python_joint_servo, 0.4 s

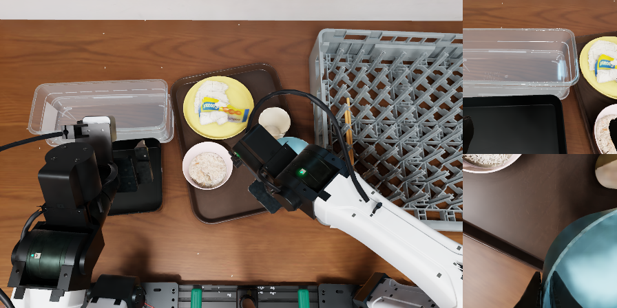R joints 47 87 68 -58 9 0, 233 -44 144, 26 4 -96, 70 -70 16, 6. L joints -5 44 44 -38 -5 -5, 271 247 236, 80 5 -60, 5 -100 -1, 93. Camera 62 37 789, 34 0 -94, 1 -100 0
right.servo_j([0.826, 1.519, 1.185, -1.017, 0.161, 0.000])
right.gripper.move(0.006)
left.servo_j([-0.089, 0.774, 0.767, -0.655, -0.091, -0.081])
left.gripper.move(0.093)

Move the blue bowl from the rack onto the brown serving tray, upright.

right.servo_j([0.833, 1.553, 1.019, -0.820, 0.195, 0.033])
right.gripper.move(0.000)
left.servo_j([-0.035, 0.725, 0.743, -0.657, -0.021, -0.034])
